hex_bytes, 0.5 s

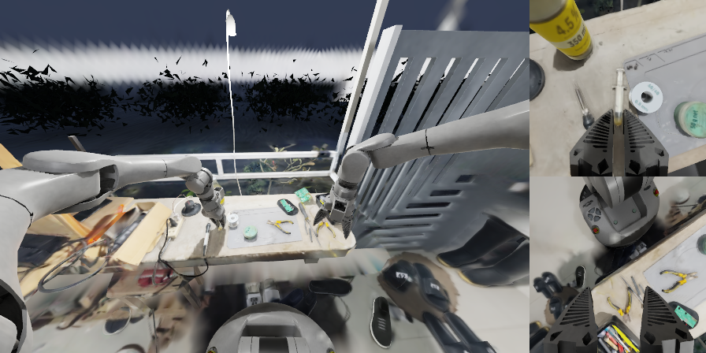R 278 534 411, 0 100 0, -86 0 51, 118. L -234 645 526, 4 99 17, 98 0 -22, 22. Base. Camera 666, 0 54 84, 100 0 0

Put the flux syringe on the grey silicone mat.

8008008008008008000008597AA5F884780482ADC0800800800
